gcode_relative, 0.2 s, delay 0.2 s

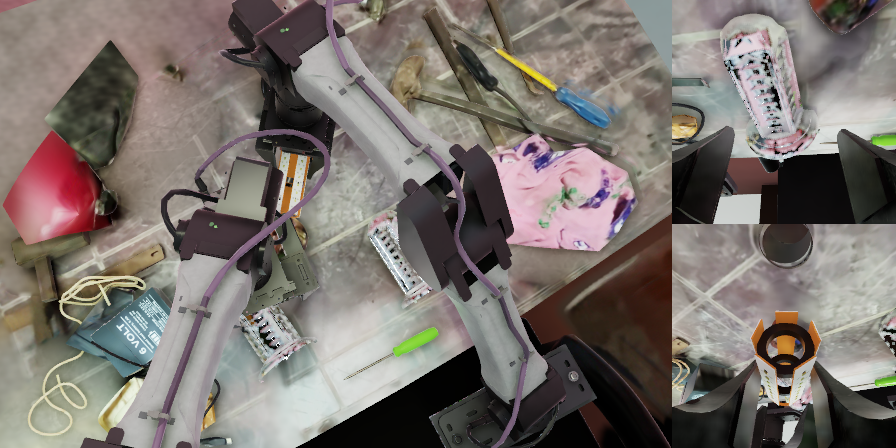R 409 -112 101, -2 9 -100, -59 -81 -6, 40. L 262 0 84, 4 -3 -100, -8 -100 2, 85. Camera 106 -20 985, 22 -12 -97, -46 -89 0

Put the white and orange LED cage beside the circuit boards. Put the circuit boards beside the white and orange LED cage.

T1 G91 G1 X4.4 Y19.4 Z-15.6 A0.2 B-0.6 C-1.5 S25.8
T2 G91 G1 X0.9 Y-1.4 Z0.1 A0.0 B-0.1 C-0.1 S87.0
